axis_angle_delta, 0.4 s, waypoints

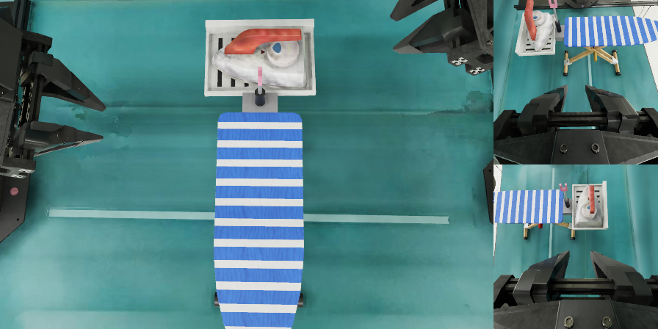R 122 -157 324, -2 60 -80, 100 0 -3, 31. L 38 192 267, -1 -77 -64, -100 1 0, 28. Camera -164 5 799, 27 1 -96, 0 -100 -1

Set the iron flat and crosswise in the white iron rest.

right position: 0.1 0.4 -0.8; rotation: -0.66 0.75 0.02 1.3; gripper: 3.2
left position: 0.0 0.0 0.0; rotation: 0.99 0.01 0.10 0.1; gripper: 3.0
